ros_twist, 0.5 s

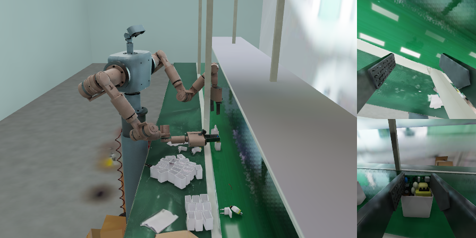R 539 76 75, 90 43 1, 43 -90 0, 44. L 440 422 130, 6 0 -100, 66 -75 4, 82. Camera 942 -1739 873, -32 88 -34, 94 34 0

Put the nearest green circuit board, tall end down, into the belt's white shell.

right_twist: {linear: {x: 0.000, y: 0.001, z: 0.000}, angular: {x: 0.01, y: 0.01, z: 0.00}}
right_gripper: {position: 0.041}
left_twist: {linear: {x: 0.000, y: 0.000, z: 0.000}, angular: {x: 0.00, y: 0.00, z: 0.00}}
left_gripper: {position: 0.082}
